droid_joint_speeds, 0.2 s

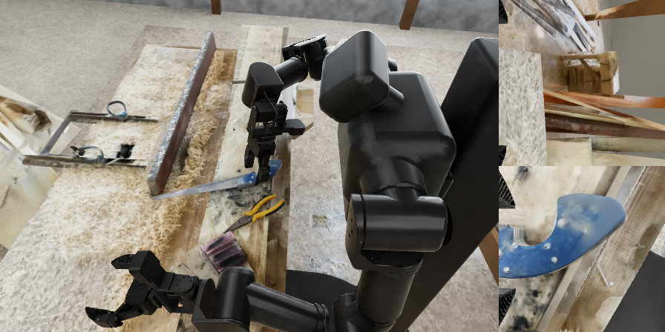R joints -28 -63 40 -130 41 -65 80, 268 -204 25, 15 8 -98, -47 88 0, 75. L joints -1 9 2 -120 7 41 -6, 582 244 102, 96 -11 -26, -12 -99 -2, 105. Camera 202 581 885, 7 -69 -72, -99 -10 0

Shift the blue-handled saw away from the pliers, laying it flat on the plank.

[0.04, 0.00, -0.02, -0.03, 0.06, 0.01, -0.02, 0.67, 0.00, 0.00, 0.00, 0.00, 0.00, 0.00, 0.00, 0.00]
